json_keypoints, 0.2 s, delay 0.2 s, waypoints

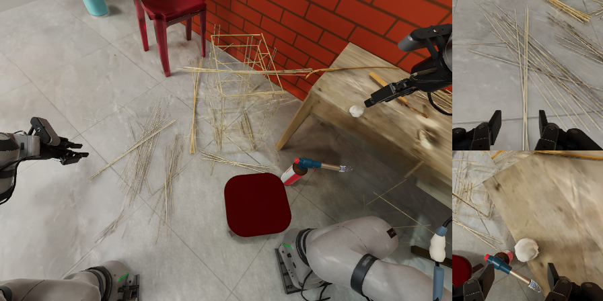R 359 -528 533, 27 3 -96, 16 -99 2, 68. L 489 466 192, 32 -45 -83, -82 -57 -1, 51. Camera 66 -3 919, 43 -14 -89, -16 -98 8
{"right": {"points": [326.9, -531.1, 649.0, 351.9, -484.1, 532.7, 366.2, -571.4, 534.1]}, "left": {"points": [450.9, 520.4, 291.8, 460.0, 446.0, 191.6, 518.2, 486.5, 192.0]}}

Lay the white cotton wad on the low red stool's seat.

{"right": {"points": [339.1, -544.7, 647.6, 359.2, -494.5, 531.8, 380.4, -580.3, 531.9]}, "left": {"points": [449.9, 521.5, 290.4, 460.2, 446.1, 191.3, 517.6, 486.4, 191.4]}}
